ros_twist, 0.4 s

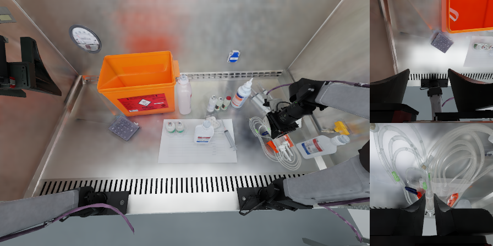R 239 -413 27, -2 1 -100, 21 -98 -1, 17. L 271 353 311, 47 -1 -88, 1 -100 2, 87. Camera 52 -4 559, 44 -2 -90, -3 -100 0

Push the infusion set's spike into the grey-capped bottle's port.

right_twist: {linear: {x: 0.000, y: 0.029, z: 0.141}, angular: {x: 0.05, y: -0.16, z: 0.08}}
right_gripper: {position: 0.000}
left_twist: {linear: {x: -0.001, y: -0.012, z: 0.001}, angular: {x: -0.02, y: -0.03, z: -0.04}}
left_gripper: {position: 0.087}
